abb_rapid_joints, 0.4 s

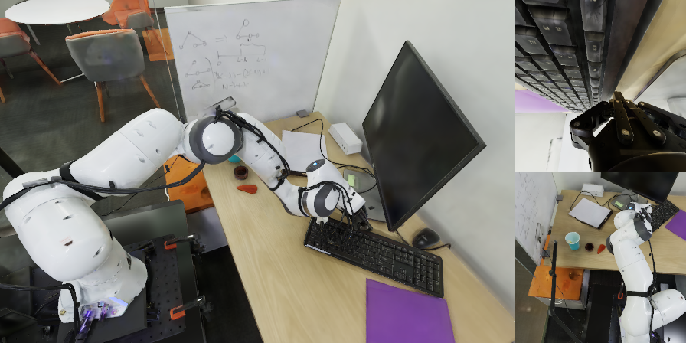R joints 32 75 -42 -82 -8 176 73, 825 -46 26, 57 -44 -70, 62 78 1, 3. Camera 265 -341 821, 24 62 -74, 95 -31 4
MoveAbsJ [31.7,74.7,-42.4,-82.0,-8.2,175.9,72.8], vmax, fine, tool0;
g_MoveTo 2.7;

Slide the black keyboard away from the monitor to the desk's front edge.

MoveAbsJ [23.3,60.8,-30.8,-97.0,-15.4,182.0,60.2], vmax, fine, tool0;
g_MoveTo 17.5;
